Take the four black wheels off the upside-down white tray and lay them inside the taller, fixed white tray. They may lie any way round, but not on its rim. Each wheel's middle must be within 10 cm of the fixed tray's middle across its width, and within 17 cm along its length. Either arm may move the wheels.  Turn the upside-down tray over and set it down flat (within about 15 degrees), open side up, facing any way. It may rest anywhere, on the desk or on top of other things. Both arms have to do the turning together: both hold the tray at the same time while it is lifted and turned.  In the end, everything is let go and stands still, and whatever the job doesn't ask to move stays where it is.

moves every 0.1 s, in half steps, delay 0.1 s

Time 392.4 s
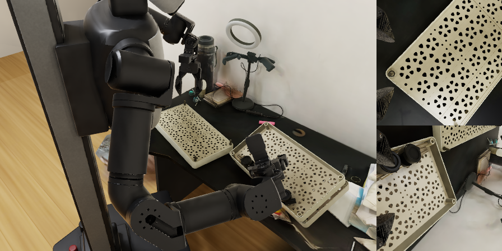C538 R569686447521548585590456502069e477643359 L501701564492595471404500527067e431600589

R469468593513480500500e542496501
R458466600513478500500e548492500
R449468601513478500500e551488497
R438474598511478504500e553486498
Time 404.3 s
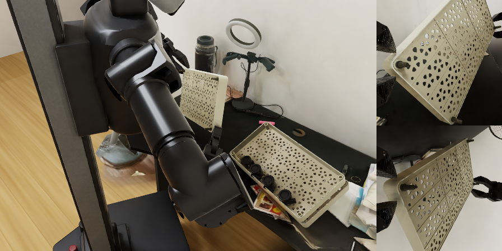C538 R526669466518497598521403493034e507608343 L501663560570544444472589535035e406570582

R498494506510496469500 L505490477499524477500
R498496506510496469500 L507494477501524477500
R498498506510492468500 L509498478501528477500
R496502505508488467500 L507500477503530478500
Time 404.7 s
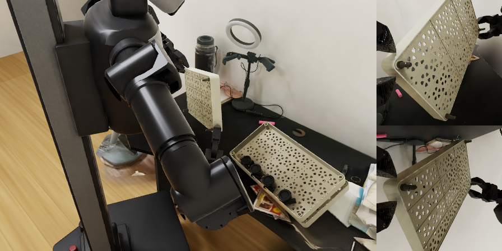C538 R527668465514487598499401487034e508612345 L502662559567536435492591542035e408575584

R498502506506484466500 L509502480503532478500
R500502506507484464500 L509502480504532480500
R501506509505482464500 L512506481506532481500
R500508508501480465500 L512508483506532481500
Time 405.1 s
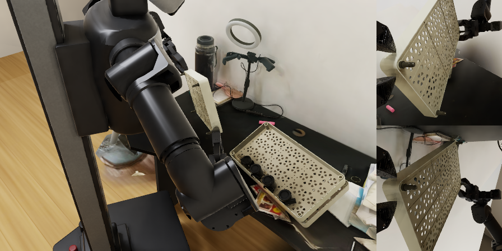C538 R526670465497481598474405481035e511615348 L502665559554532423516587547035e414582587

R501508509499480464500 L512512481508532482500
R502508507498480466500 L512512481508532482500
R501510509498480466500 L512514483508530482500
R503512509496482465500 L512516483510528482500
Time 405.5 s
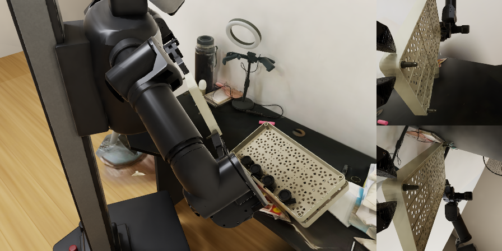C538 R526673465481486597457412479035e513616351 L502669559542534416533580550035e419588588

R503514509496484465500 L512518483512526483500
R505514510496486465500 L512518483510524482500
R505506510498490479500 L509510484504516489500
R505504510498492480500 L507512483504514489500
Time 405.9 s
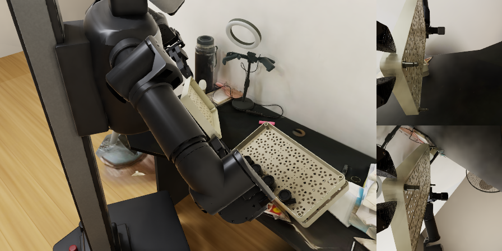C538 R526678464467497594440423477035e516616353 L503675559533540414549571551035e424592589

R501510511496492474500 L507518483509518484500
R505508512499494477500 L505516483506516487500
R503506509498494479500 L503518482506512487500
R501512511498492474500 L503522482507514485500
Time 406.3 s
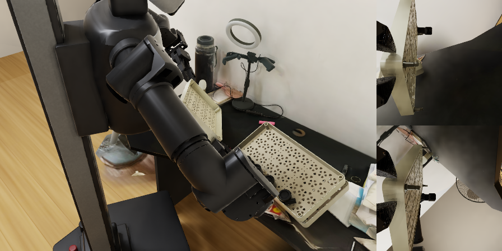C538 R526681464462506592431432477035e517615353 L504678559529544415558562552035e426594589

R501508511499494477500 L501522484506514487500
R501508511498494479500 L503522484506512487500
R500512513497494476500 L505526485508512488500
R500508513498494479500 L503524484508512488500
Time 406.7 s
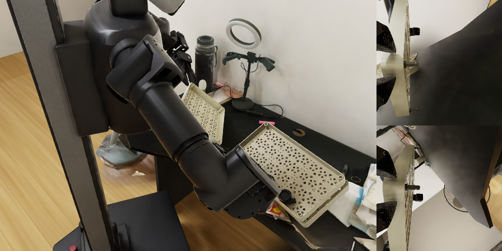C538 R526686464460517590422443476035e518614354 L505683559527548417567552552035e427596589

R498508512498494480500 L505522485508510488500
R500510513497494476500 L503526484509510486500
R501508511498496479500 L503524484508510488500
R501508511500496479500 L503524484508508488500
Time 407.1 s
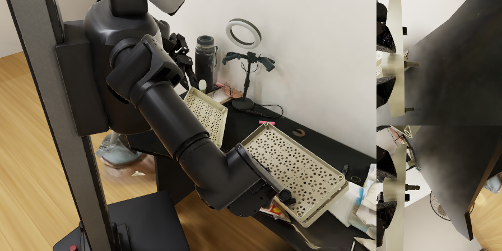C538 R526690465459529587415454475035e519614354 L505689560527553420574542553035e428598589

R499512510498496479500 L505526485509508486500
R498508512498496480500 L502526486508508488500
R498508512498498480500 L502524486508508488500
R498512512498498479500 L502526486509508486500
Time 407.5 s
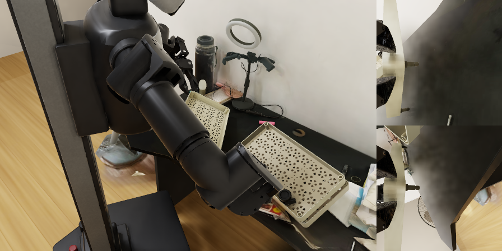C538 R527696465463540584409468475035e519613353 L506695560529558424580529553035e428600588

R496510511497498482500 L501524484507508490500
R496510511497498482500 L500524485507506490500
R498512512498498479500 L505524485509506486500
R496510511499496483500 L500522485506506489500
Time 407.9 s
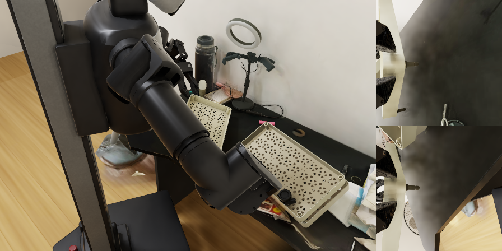C538 R527700465468548582406479475035e519612353 L507700561532562428583519553035e428601588

R496510511498498485500 L500522485506506489500
R498512512498498485500 L504524487508504488500
R494512513500498485500 L500526487507504490500
R494504513501498490500 L500516487502504492500
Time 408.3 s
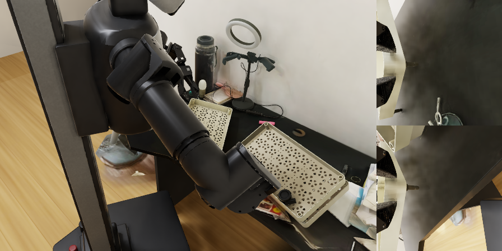C538 R527705465473555579404489475035e519612353 L507705561535564432585509552035e429603588

R492504512502498494500 L500514487502504494500
R494506513502500492500 L502514488502504494500
R494508513502500492500 L502514486502502494500
R490506512502498494500 L502516486502502494500
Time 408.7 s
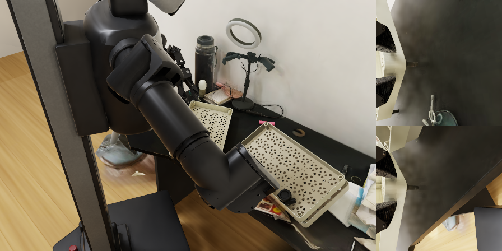C538 R527708465477558578403495475035e519613353 L507708561537565434585505552034e429605587

R492506512502498494500 L500514487502504494500
R492504512502498494500 L502510488502504494500
R492500512 L500506487
R492498512 L500506487
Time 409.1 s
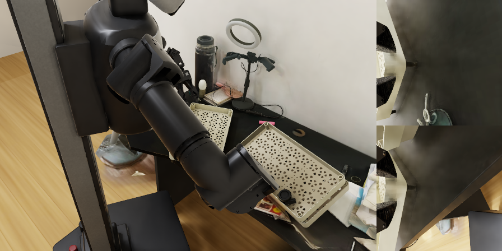C538 R527711465479560577403500474035e519614354 L507711561539566435585501552034e430606587

R492500512 L500508485
R492500512 L502508486
R494500513 L502508486
R494500513 L502508486
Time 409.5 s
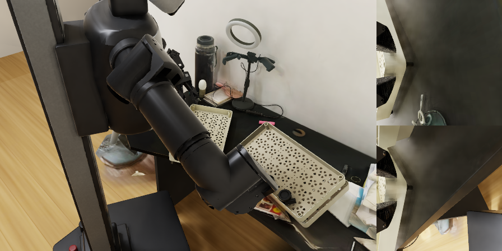C538 R527713465479561577403500474035e519615355 L507712561539566435585501552034e430607587

R492496512 L500504485
R492496512 L500504485
R494496513 L502504486
R494498513 L502506486
